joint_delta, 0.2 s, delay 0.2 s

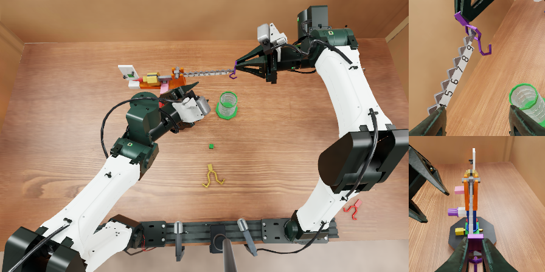R joints 3 116 109 -62 -73 -67, 425 -73 291, 8 96 -28, 100 -8 0, 11. L joints -23 76 42 19 23 43, 362 36 252, 69 -69 -23, -66 -47 -58, 51. Camera 61 25 785, 32 0 -95, -2 -100 -1

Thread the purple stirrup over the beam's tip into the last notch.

R503515523460489471489 L500500500500500500501
